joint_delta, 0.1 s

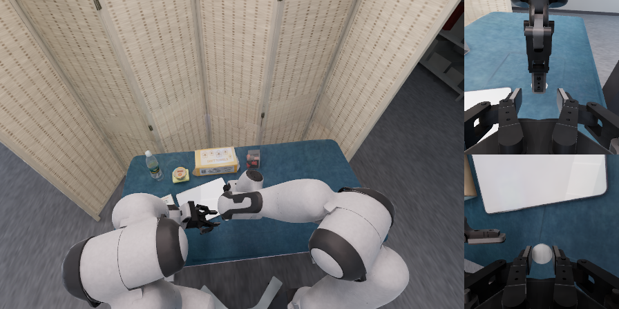R joints 19 6 19 -144 37 153 -53, 364 78 122, -8 33 -94, 22 -91 -34, 26. L joints -12 -4 22 -163 -81 120 111, 349 134 141, 21 -84 -50, -97 -24 0, 46. Camera -63 80 1121, 63 -3 -78, -5 -100 0

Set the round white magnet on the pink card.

R500500500500501501498474 L485517486505465505512501
